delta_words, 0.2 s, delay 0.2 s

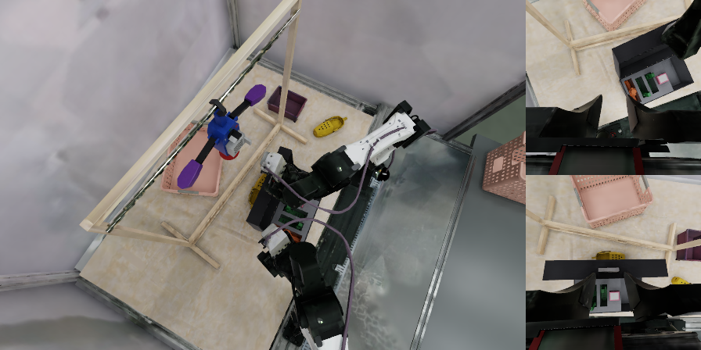R 35 783 226, -70 64 32, 39 -3 92, 60. L 29 773 29, -51 64 57, 74 0 67, 50. Camera 1007, 0 95 31, 100 0 0

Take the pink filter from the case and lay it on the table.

R right 28 up 69 away 69 tipaway 18 ccw 23 tipleft 9 close 5 L right 46 down 35 away 58 tipnear 2 ccw 5 tipright 6 open 1
